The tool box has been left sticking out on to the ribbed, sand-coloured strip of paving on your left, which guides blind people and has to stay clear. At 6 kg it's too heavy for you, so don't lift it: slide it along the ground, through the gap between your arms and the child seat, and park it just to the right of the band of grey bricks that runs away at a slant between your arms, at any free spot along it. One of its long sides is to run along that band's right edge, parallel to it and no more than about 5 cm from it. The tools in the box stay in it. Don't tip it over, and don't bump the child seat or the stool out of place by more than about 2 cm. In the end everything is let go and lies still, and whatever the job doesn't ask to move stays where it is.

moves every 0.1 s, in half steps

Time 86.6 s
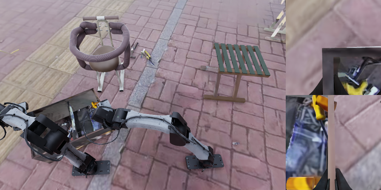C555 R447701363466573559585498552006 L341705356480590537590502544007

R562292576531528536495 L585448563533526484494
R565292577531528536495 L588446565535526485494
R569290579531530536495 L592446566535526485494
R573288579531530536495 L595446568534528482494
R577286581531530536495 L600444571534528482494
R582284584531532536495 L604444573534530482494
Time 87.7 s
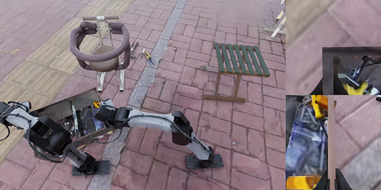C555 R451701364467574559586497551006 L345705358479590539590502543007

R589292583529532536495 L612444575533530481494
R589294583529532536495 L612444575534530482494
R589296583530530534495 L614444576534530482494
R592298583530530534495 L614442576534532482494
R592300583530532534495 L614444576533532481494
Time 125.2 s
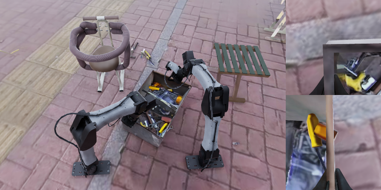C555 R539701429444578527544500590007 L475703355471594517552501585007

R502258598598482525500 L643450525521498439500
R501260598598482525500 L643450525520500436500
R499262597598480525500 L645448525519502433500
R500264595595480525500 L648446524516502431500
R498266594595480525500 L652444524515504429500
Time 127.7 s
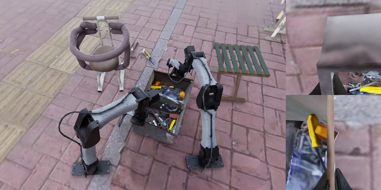C555 R542700434441579517528500596007 L492703351500600498541501591008

R491506500500492513500 L498508495495508504500
R492506498500492513500 L498508495497508505500
R492506498500492513500 L498508495497508505500
R491506500500492513500 L498508495497508505500
R492508498498492512500 L498510495497508505500
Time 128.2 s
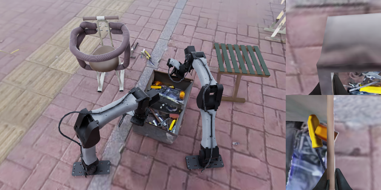C555 R542700434440578517528500596007 L492703351500600498541501591007

R492508498499492511500 L498510495497510505500
R492508498499492511500 L498508495497508505500
R492508498498492512500 L498508495497508505500
R492508498499492511500 L498508495497508505500
R492506498499492511500 L497508496497508505500
R491508500499492511500 L498510495497508505500
R492508498499492511540 L497508496497508505540
R492508498498492512540 L497508496497508505540
R495506497500490509536 L495508497497504505536
R496498495503490508513 L488502496498498508513
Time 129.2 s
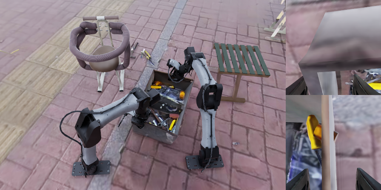C555 R541703435439577516530503595054 L494704351502600497546502589054

R494492494503490506506 L487500495500496509507
R495488493505490507500 L484500496500494509500
R495488493505488507500 L484500496500494509500
R496488491503488506500 L484500496502494510500
R497460494511490506500 L485476499503492508500
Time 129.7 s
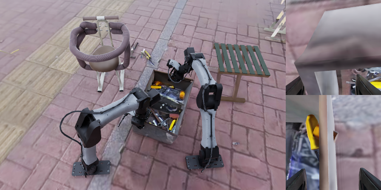C555 R541703435438577516530504595058 L494704351503600496547502588057

R498438495514490503500 L485454499504490505500
R499394493524492501500 L482410500510486498500
R504356488531494501500 L478374495514484491500
R512352456525494500540 L451360477516484486540
R521346425519492499540 L426358456518484483540
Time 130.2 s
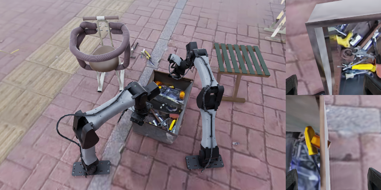C555 R541690436438575523531496595086 L495688351513599503546491588085

R531354390511492497522 L395378433518486483523
R537366370506490497500 L381400426518486483500
R536398367502490496500 L384438428514486487500
R530424375500488496500 L399460438510486489500
R520452402499486497500 L423478457506486494500
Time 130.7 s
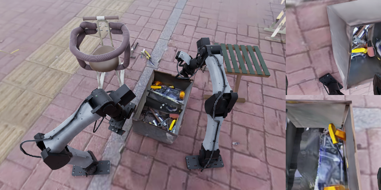C555 R548671417439576524534498594097 L477671338529595515543473586097

R513464423500486496500 L440488468504486497500
R507472447504486497500 L461494484502486501500
R505474460505486498500 L472498492501486503500
R503472468508488497500 L479498498500486504500
R502470470510488498500 L480500499500486504500
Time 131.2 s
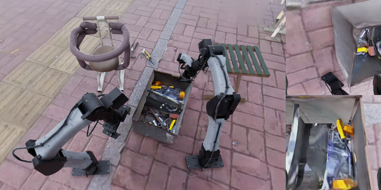C555 R549671412440577520533501594097 L473670335530594516542472586097

R502470471512488499500 L480498499500486504500
R503470472512488499500 L480498499500486504500
R502466474512488499500 L480498499501486503500
R501464476514488499500 L480498499501486503500
R501464476514488499500 L480496499501486503500
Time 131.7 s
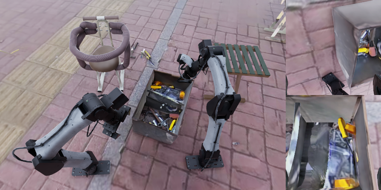C555 R549672412440577519533502594097 L473671335530594516542472586097

R502464479514488499500 L482494500501486503500
R501466476512488499500 L482494500501486503500
R501466476512488499500 L482494500501486503500
R500466478514488499500 L482494500501486503500
R500500500500500500500 L500500500500500500500
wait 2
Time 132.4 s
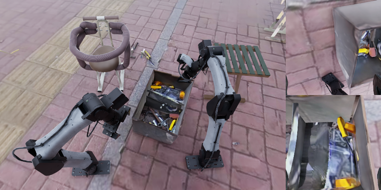C555 R549672412440578520536504593097 L473671335530594516541473587097

R500494496503494499500
R499494493505492498500
R499494493505492498500
R499494493505492498500
R499492493504492500500
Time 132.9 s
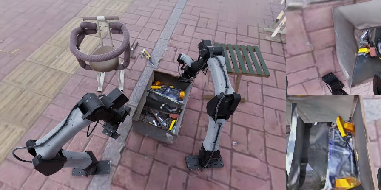C555 R549673412440578520536504593097 L473671335530594516542473586097

R499492493504492500500
R498492490504492500500
R497492492504490500500
R497492492504490500500
R497490492504492500500
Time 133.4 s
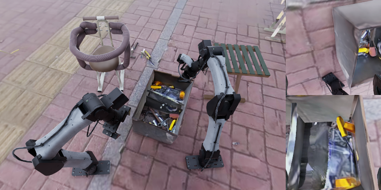C555 R549673412440578520536504593097 L473671335530594516542472586097

R497490492504492500500
R497490492504492500500
R497490492504492500500
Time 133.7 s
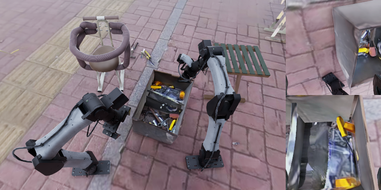C555 R549673412440578520536504593097 L473671335530594516542472586097

done
